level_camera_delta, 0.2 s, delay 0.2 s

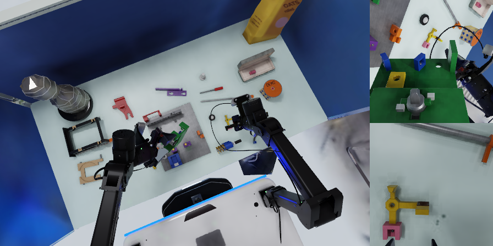R 225 893 153, -13 95 27, 96 5 29, 28. L -51 753 47, 70 63 34, 36 -72 60, 68. Camera 968, 0 99 15, 100 0 0

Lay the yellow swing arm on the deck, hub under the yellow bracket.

R503501502500500498501 L500500500500500500459
